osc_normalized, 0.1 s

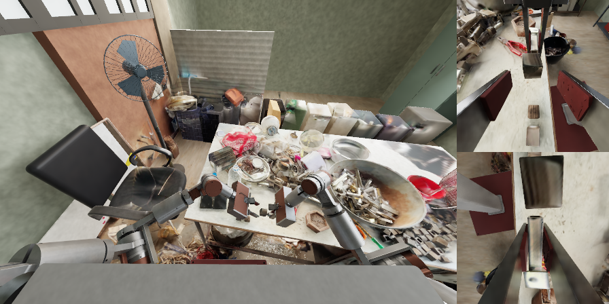R 368 -218 113, 4 25 -97, 99 -17 0, 13. L 384 -136 142, -14 -75 -65, -99 17 1, 54. Base. Camera 62 0 863, 71 0 -70, 1 -100 0

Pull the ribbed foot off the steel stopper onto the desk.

[-0.009, -0.003, -0.005, -0.001, 0.006, -0.012, 1.00, -0.003, -0.030, -0.016, 0.000, 0.000, 0.000, -0.29, 0.000, 0.000, 0.000]
